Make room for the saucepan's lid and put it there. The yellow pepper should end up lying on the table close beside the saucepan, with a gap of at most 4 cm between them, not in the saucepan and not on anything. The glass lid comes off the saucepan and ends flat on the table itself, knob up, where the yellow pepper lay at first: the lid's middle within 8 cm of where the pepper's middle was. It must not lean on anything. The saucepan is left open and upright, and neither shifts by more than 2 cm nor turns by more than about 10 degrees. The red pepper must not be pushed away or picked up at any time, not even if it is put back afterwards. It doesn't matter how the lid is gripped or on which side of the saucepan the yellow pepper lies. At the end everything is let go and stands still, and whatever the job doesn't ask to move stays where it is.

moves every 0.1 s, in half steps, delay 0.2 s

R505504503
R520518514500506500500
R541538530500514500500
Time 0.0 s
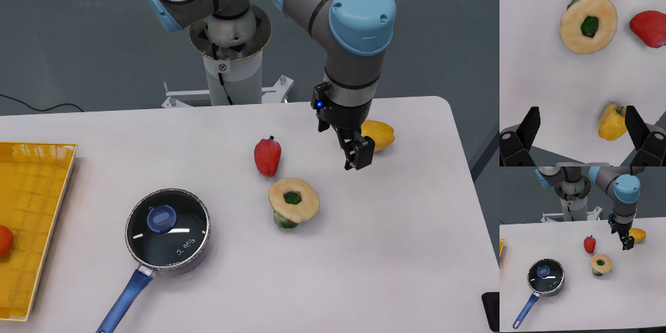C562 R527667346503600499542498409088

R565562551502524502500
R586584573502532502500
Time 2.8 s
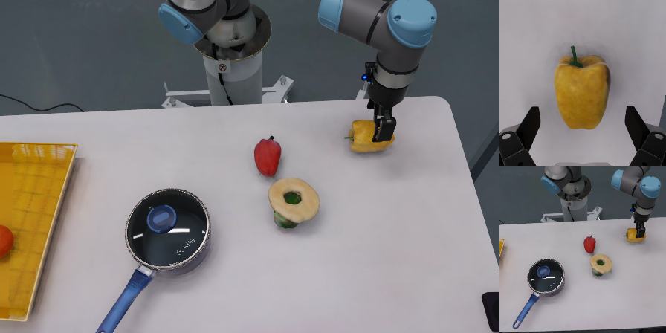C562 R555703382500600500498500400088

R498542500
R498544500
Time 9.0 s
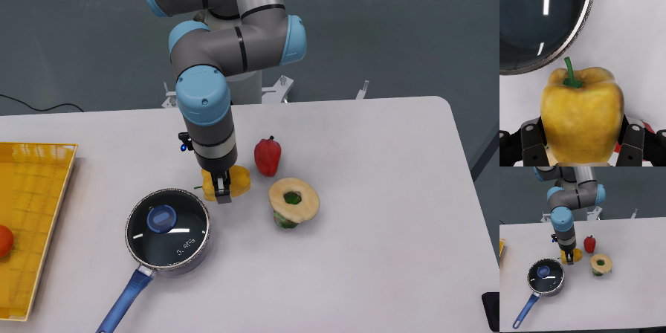C562 R472697345500600500512500401063

R502512500
R502524500
R500528500
R500536502
R501542504
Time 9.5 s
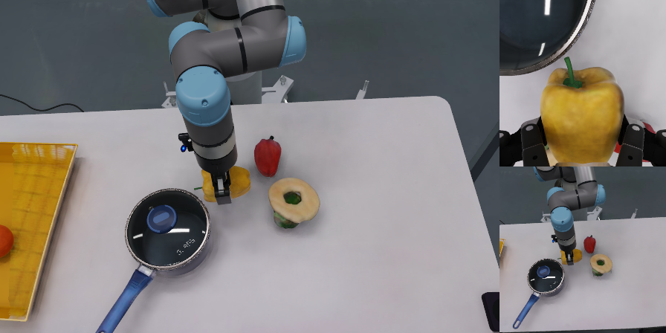C562 R472698345500600500512500401063

R501536504
R501540504
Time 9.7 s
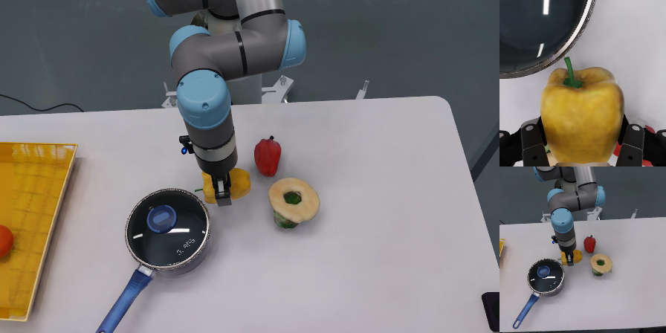C562 R472700345500600500512500401063

R501542504
R500538502
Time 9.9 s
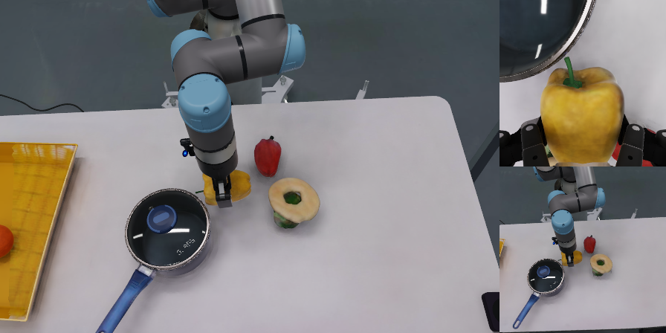C562 R472702345500600500512500401063

R500542502
R500544502
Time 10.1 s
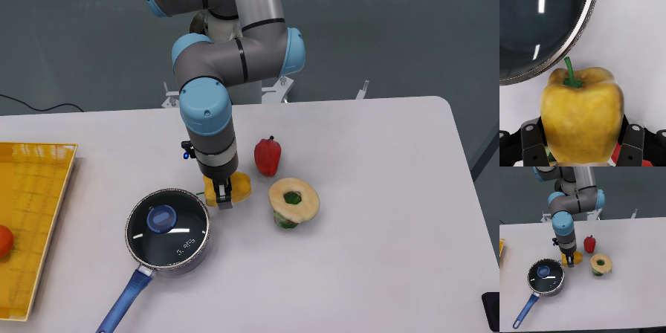C562 R472705345500600500512500401063

R500538502
R501540504502498500490
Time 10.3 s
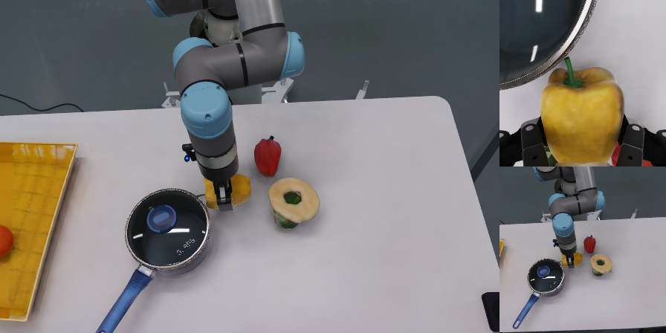C562 R472707345500600500512500401063

R501542504
R501538504
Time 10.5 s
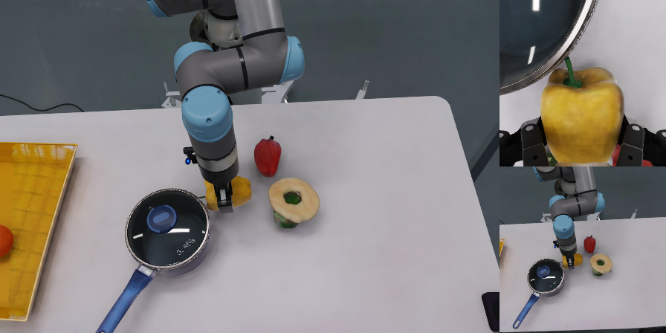C562 R472709345500600500512500401063

R501536504
R500532502
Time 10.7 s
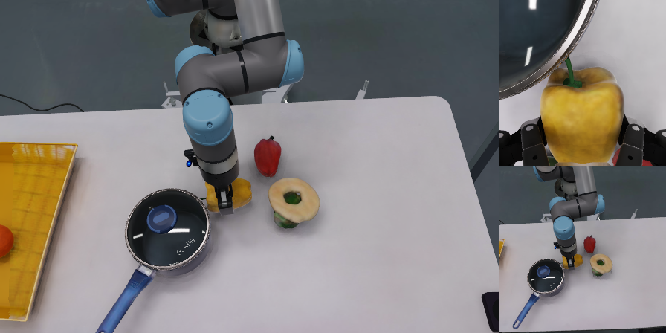C562 R472711345500600500512500401063

R500524502500500500525
R500516502500500500525
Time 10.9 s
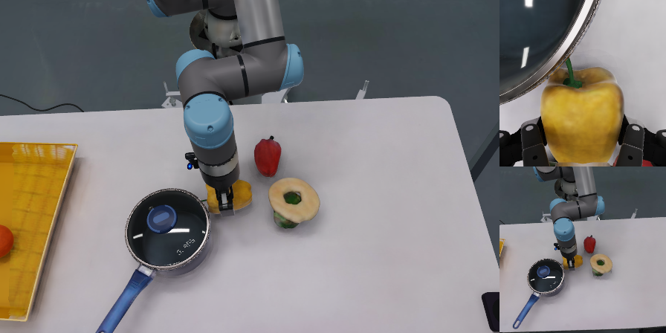C562 R473713345500600500512500401063

R500510502500500500525
R501506504500500500525
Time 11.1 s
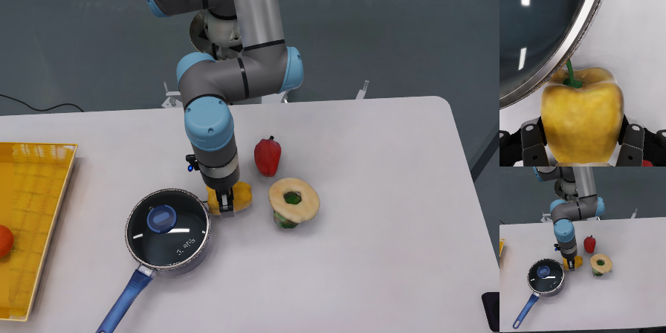C562 R473715345500600500513500401063

R501504504500500500522
R501504504500500500505
